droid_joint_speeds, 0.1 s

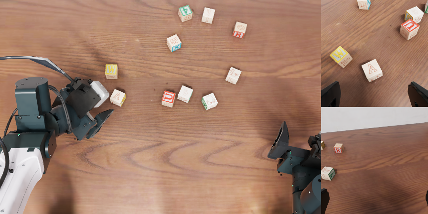R joints 0 0 7 -23 12 5, 221 -285 161, 94 -21 -26, -22 -98 -2, 95. L joints 3 72 30 -7 37 39, 303 161 114, 56 -58 -60, -76 -65 -8, 65. Camera 26 37 894, 32 -2 -95, 0 -100 2

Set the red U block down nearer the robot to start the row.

[0.00, 0.00, 0.00, 0.00, 0.00, 0.00, 0.00, -0.17, 0.56, 0.59, -0.54, 0.14, 0.60, 0.33]
